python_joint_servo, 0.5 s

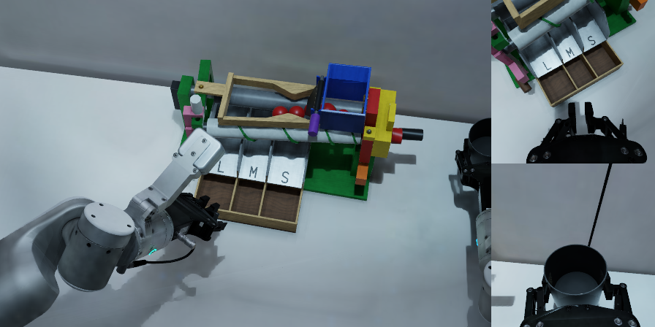R joints 36 31 -38 -65 38 7 -14, 707 -297 101, 98 0 -21, 3 -98 17, 60. L joints -53 45 58 -104 -88 51 31, 534 108 127, 61 -34 -72, -49 -87 0, 11. Camera 103 -15 1043, 48 8 -87, 15 -99 0
right.servo_j([0.635, 0.546, -0.659, -1.132, 0.661, 0.128, -0.242])
right.gripper.move(0.060)
left.servo_j([-0.927, 0.789, 1.005, -1.815, -1.527, 0.883, 0.538])
left.gripper.move(0.011)

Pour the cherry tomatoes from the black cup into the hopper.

right.servo_j([0.615, 0.498, -0.596, -1.014, 0.767, 0.074, -0.162])
right.gripper.move(0.019)
